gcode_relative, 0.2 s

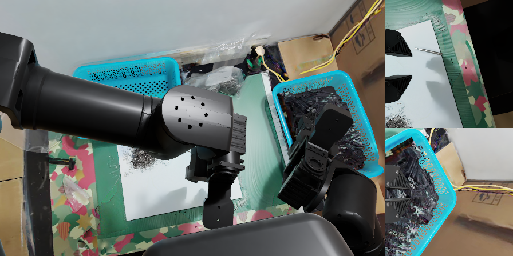R 294 -318 93, 56 -51 -65, -63 -77 6, 15. L 211 -23 94, -4 5 -100, 29 96 4, 31. Camera 152 17 773, 26 -5 -97, -19 -98 0

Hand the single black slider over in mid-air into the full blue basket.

T1 G91 G1 X0.4 Y-0.3 Z0.9 A0.0 B0.0 C0.0 S0.5
T2 G91 G1 X-7.9 Y-5.0 Z-4.5 A-0.4 B-0.1 C-2.7 S31.3
